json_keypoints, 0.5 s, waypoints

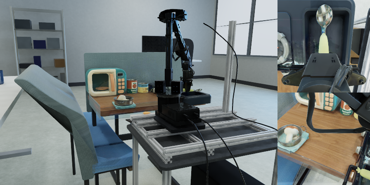R 205 -199 73, 6 -9 -99, -100 -8 -5, 21. Camera -755 377 278, 93 -31 -20, -32 -95 0
{"arm": {"points": [197.4, -189.1, 192.3, 224.8, -197.8, 74.1, 184.4, -201.1, 71.9]}}

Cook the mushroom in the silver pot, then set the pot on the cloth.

{"arm": {"points": [197.7, -189.0, 184.7, 232.5, -197.3, 66.8, 176.8, -201.8, 63.9]}}
